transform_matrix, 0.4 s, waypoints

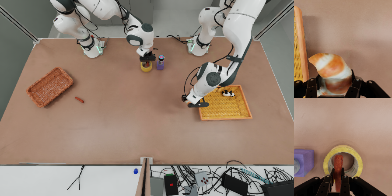R 174 21 79, -4 -1 -100, 6 -100 0, 18. L 549 330 103, -2 -2 -100, 4 -100 2, 60. Camera 822 25 938, -33 -1 -94, 0 100 -1
right matrix: 0.998 0.057 -0.042 0.174 0.056 -0.998 -0.007 0.021 -0.042 0.005 -0.999 0.079; gripper: 0.018
left matrix: 0.999 0.035 -0.020 0.549 0.035 -0.999 -0.022 0.330 -0.020 0.022 -1.000 0.103; gripper: 0.060

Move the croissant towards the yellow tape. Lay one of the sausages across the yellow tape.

right matrix: 0.999 0.039 -0.003 0.180 0.039 -0.999 0.001 0.031 -0.002 -0.001 -1.000 0.070; gripper: 0.009
left matrix: 0.999 0.041 -0.003 0.556 0.041 -0.999 0.001 0.254 -0.003 -0.001 -1.000 0.087
